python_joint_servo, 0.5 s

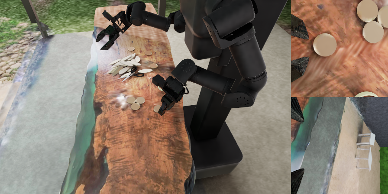R joints 7 -8 -18 -116 10 46 41, 492 -324 179, 79 24 -56, 28 -96 -1, 95. L joints 27 20 -39 -127 -57 73 -53, 146 117 11, 10 -17 -98, -84 -55 1, 40. Camera 371 778 917, -11 -65 -75, -99 17 0
right.servo_j([0.116, -0.132, -0.308, -2.032, 0.172, 0.809, 0.711])
right.gripper.move(0.095)
left.servo_j([0.465, 0.355, -0.680, -2.211, -0.994, 1.273, -0.926])
left.gripper.move(0.040)

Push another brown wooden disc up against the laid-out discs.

left.servo_j([0.450, 0.328, -0.685, -2.205, -1.004, 1.298, -0.922])
